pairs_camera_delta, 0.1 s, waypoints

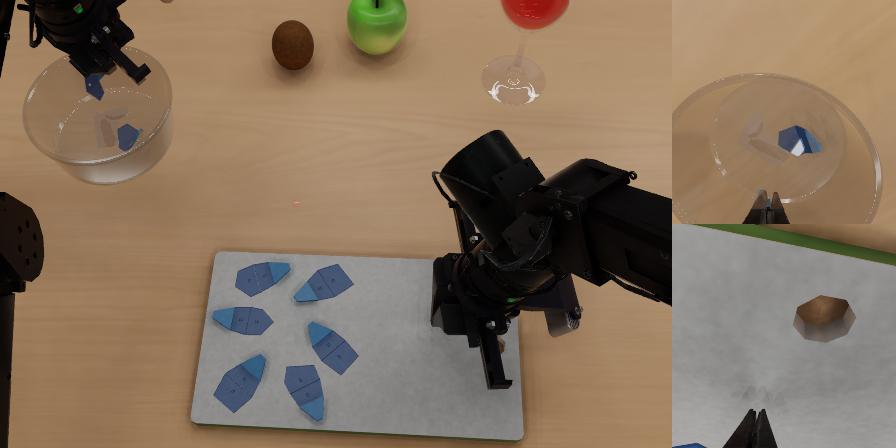R 100 91 732, -30 44 85, 10 89 -43, 0. L -237 -166 788, 5 30 95, 71 67 -24, 1. Camera 722, -4 -48 -88

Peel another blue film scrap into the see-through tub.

R: position x=+0 y=+0 z=+0 rotation rx=-0.1 ry=+0.0 rz=+0.0 | L: position x=-21 y=+4 z=+29 rotation rx=+0.9 ry=+0.2 rz=+1.0 grip=-1
